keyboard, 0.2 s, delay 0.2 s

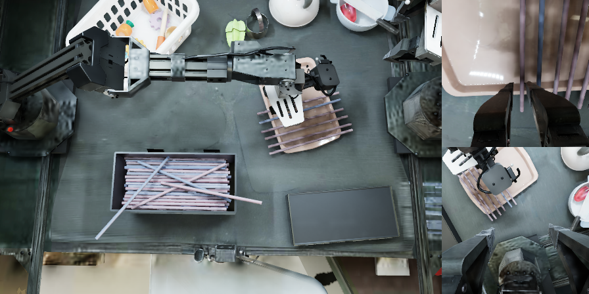R 273 560 302, -34 94 10, 28 0 96, 62. L 107 806 269, 7 100 4, 28 2 -96, 12. Camera 838, -3 98 21, 100 3 0

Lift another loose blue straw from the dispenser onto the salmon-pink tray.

L> f1 x1
